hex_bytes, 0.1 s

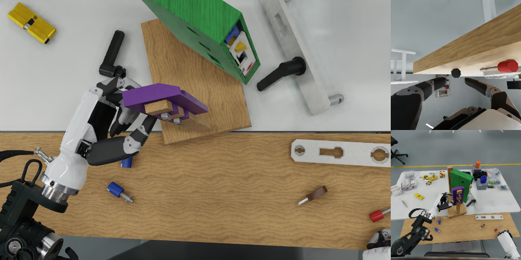R 174 835 -111, 62 56 55, -64 -5 77, 25, tips -3 113 204, -4 159 210, -13 120 143, -34 125 144, -52 130 146. L -184 598 82, 97 -13 20, -20 1 98, 18, tips 11 117 205, 12 155 209, 20 119 144, 41 125 145, 59 131 146. Camera 859, -21 97 8, 98 21 0

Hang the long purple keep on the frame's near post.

800800800800800800C7C8008008008008008008008008008008008008008008008007FF805800800800FFF800800800800800800800800800800800800800800800
